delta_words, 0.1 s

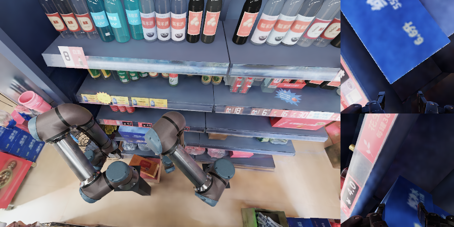R -146 1143 538, -40 -1 92, 47 85 21, 54. L -501 1122 557, 20 6 98, -58 81 7, 54. Camera 729, -2 83 55, 100 2 0

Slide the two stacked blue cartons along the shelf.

R left 17 down 72 near 35 tipnear 4 ccw 3 tipright 5 close 1 L left 37 down 58 near 17 tipnear 13 ccw 12 tipleft 11 open 1
